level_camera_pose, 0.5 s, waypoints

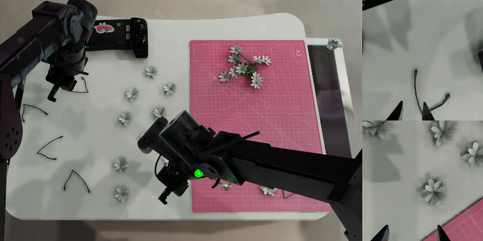R 0 779 253, -30 93 22, 60 0 80, 42. L -255 788 468, -31 94 10, 33 1 94, 17. Camera 845, 1 91 42, 100 -1 0
R500695313470593522560500580042 L436697367469594510533501594017

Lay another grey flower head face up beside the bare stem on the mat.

R472697318471594518555500584043 L436697367469594510533501594018
